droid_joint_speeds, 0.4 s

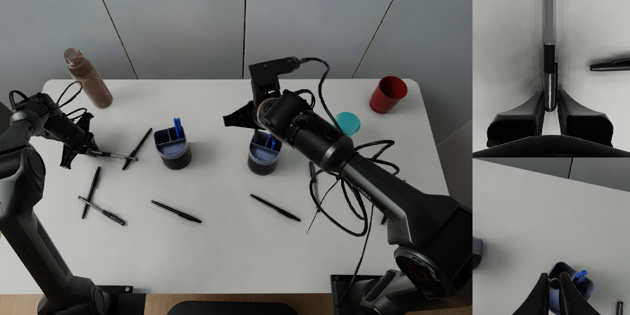R joints 43 99 -83 -22 51 38, 378 -69 265, 56 10 -82, 19 -98 1, 7. L joints 20 133 -93 -10 60 -53, 412 394 14, -4 -16 -99, -97 25 -1, 13. Camera 11 -8 863, 40 -1 -92, -3 -100 0

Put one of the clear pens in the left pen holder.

[-0.11, 0.05, 0.00, 0.04, -0.11, -0.11, 1.00, 0.00, -0.07, -0.04, 0.00, 0.12, -0.01, 1.00]
